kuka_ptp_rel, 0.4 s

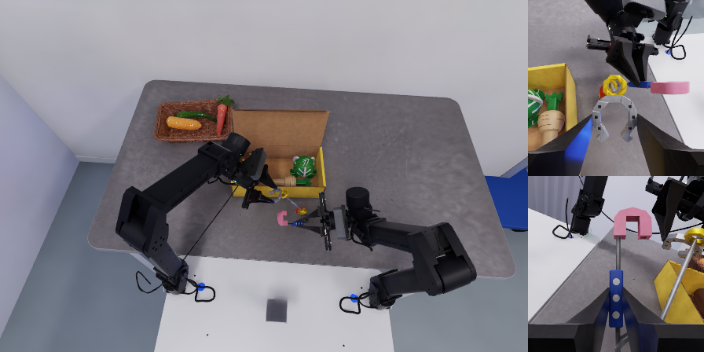R joints 22 81 20 28 -70 -53, 180 -55 105, -9 98 -20, 93 16 33, 14. L joints -28 91 69 -47 49 63, 244 34 162, -15 -78 -60, -99 17 3, 46. Camera -160 45 957, 50 2 -86, 7 -100 2

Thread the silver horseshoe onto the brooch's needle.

R: GRIP(0.0)
L: PTP_REL {A1 -3.17, A2 1.63, A3 -4.22, A4 8.94, A5 -1.23, A6 -4.30}
L: GRIP(39.3)
